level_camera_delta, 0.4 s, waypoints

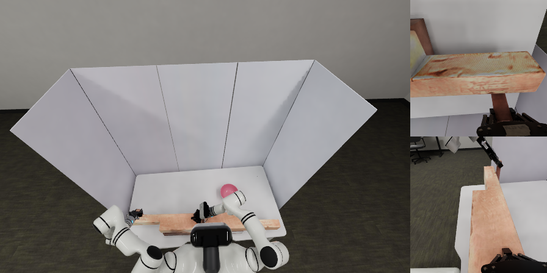R -78 1264 355, -72 70 -2, -3 0 100, 0. L -458 1238 394, -1 75 66, -100 0 -2, 30. Camera 1421, 0 75 66, 100 -1 0

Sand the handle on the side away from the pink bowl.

R503503500501500499500 L474500498502499500470
